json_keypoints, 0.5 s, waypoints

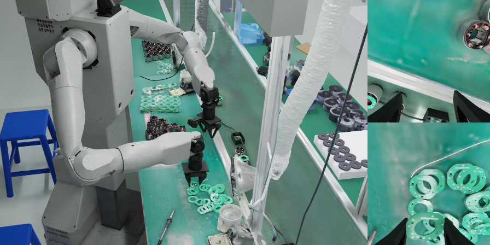R 512 -158 68, -1 -2 -100, 87 50 -2, 41. L 480 134 121, 1 -1 -100, -80 60 -1, 56. Camera 937 -1452 1307, -28 78 -56, 94 34 0
{"right": {"points": [513.3, -155.9, 187.5, 485.6, -173.4, 68.1, 538.5, -143.0, 66.9]}, "left": {"points": [478.4, 134.5, 241.3, 449.1, 156.6, 120.9, 510.4, 111.1, 121.8]}}

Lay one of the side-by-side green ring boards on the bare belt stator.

{"right": {"points": [528.8, -7.4, 209.0, 519.8, -13.7, 89.1, 537.1, -3.6, 89.0]}, "left": {"points": [348.3, 95.8, 240.9, 324.0, 126.0, 120.8, 372.7, 65.1, 121.0]}}
